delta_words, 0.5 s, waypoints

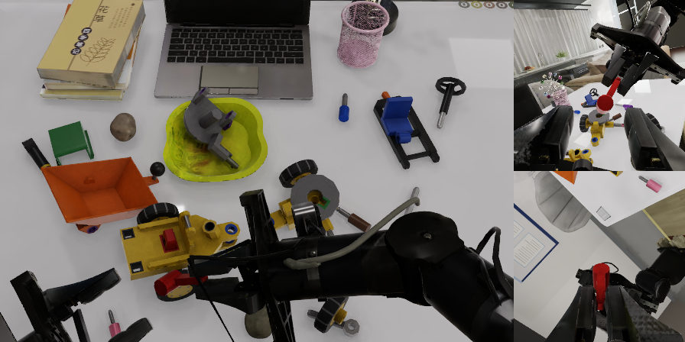R -51 501 209, -93 35 6, 21 67 -72, 7. L -134 510 184, 81 -8 58, 57 31 -76, 42. Camera 726, 0 83 56, 100 0 0

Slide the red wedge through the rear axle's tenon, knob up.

R left 4 up 10 away 1 tipnear 2 cw 1 tipleft 3 close 7 L up 2 near 1 tipaway 1 tipright 1 close 1
